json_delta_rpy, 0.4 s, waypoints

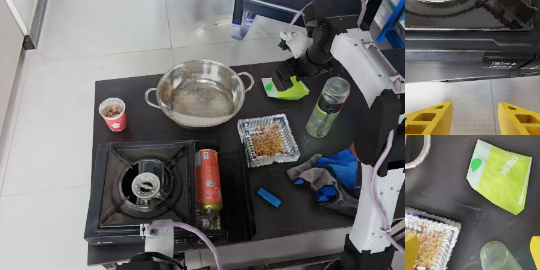R 490 -300 167, 37 5 -93, 30 -95 6, 94. L 94 116 103, 56 -7 -83, -12 -99 0, 38. Camera -88 66 826, 55 -10 -83, -18 -98 0

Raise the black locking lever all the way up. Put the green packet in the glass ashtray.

{"right": {"position": {"x": 43.1, "y": -53.7, "z": -47.7}, "rotation": {"roll": -0.4, "pitch": -1.5, "yaw": 7.0}}, "left": {"position": {"x": -1.2, "y": -57.4, "z": -68.4}, "rotation": {"roll": -0.4, "pitch": -2.6, "yaw": -0.6}, "grip": 0.33}}
